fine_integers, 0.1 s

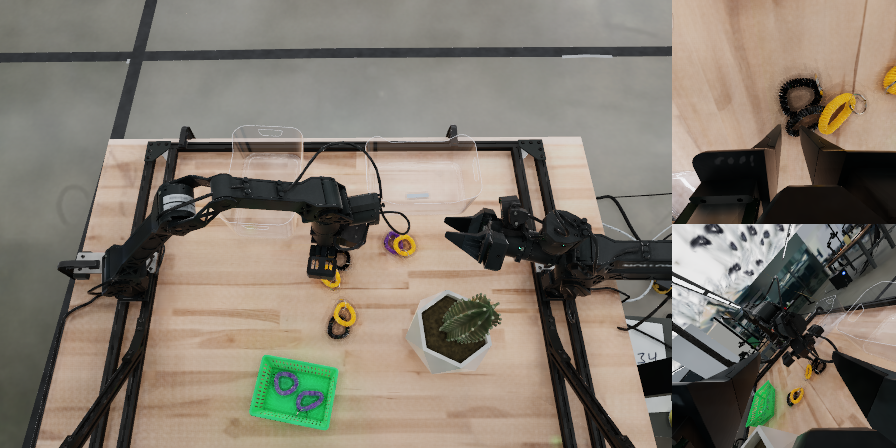R 58 -202 206, 25 97 0, 67 -17 -72, 80. L 86 41 33, -1 3 -100, -99 11 1, 20. Camera -298 -3 1024, 41 2 -91, 0 -100 -2
5826,-20249,20572,-15735,-4126,-7943,8040,8622,4134,3270,-20938,23295,403,2007

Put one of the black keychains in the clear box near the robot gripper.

5836,-20251,20548,-15745,-4127,-7943,8040,8610,4141,1919,-20865,23344,398,2100
